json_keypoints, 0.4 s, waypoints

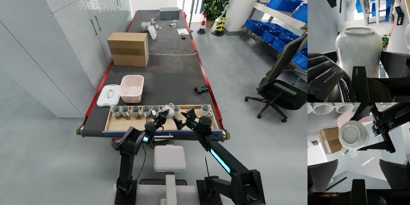R 376 -88 282, 72 67 -18, -61 74 29, 88. L 441 -25 228, 71 -68 15, 22 1 -98, 76. Camera -66 53 959, 64 3 -77, 1 -100 -3
{"right": {"points": [289.2, -168.5, 303.8, 408.8, -128.2, 266.5, 343.0, -48.6, 297.4]}, "left": {"points": [354.8, 56.6, 209.2, 451.1, -24.8, 181.2, 430.0, -25.8, 274.4]}}

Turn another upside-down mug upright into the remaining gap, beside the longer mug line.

{"right": {"points": [307.9, -170.2, 319.3, 422.5, -125.1, 273.1, 342.0, -53.6, 268.9]}, "left": {"points": [373.5, 70.3, 210.8, 466.0, -10.7, 217.4, 426.4, -34.8, 247.1]}}
